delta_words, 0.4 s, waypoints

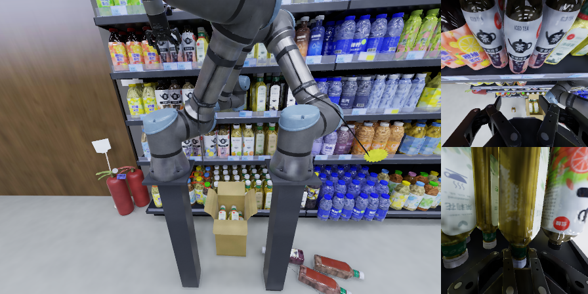R -131 88 1162, -85 -4 52, -52 0 -85, 30. L -250 -54 951, 3 87 49, 100 0 -6, 88. Camera 256, -2 43 90, 100 4 0

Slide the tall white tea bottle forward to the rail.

R right 26 up 2 near 66 tipaway 1 cw 2 tipleft 1 close 15
